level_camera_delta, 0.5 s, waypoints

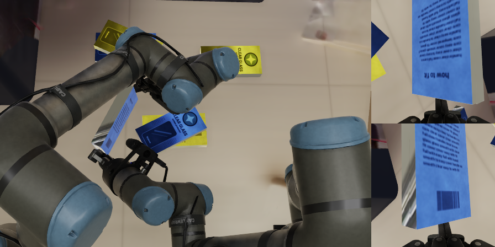R -154 1127 239, -47 72 51, 67 67 -33, 0. L -64 1125 424, -69 72 6, -67 -67 32, 0. Camera 1236, 6 96 28, 100 -6 0

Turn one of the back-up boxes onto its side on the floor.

R485528498503507505499 L493529487502507505499
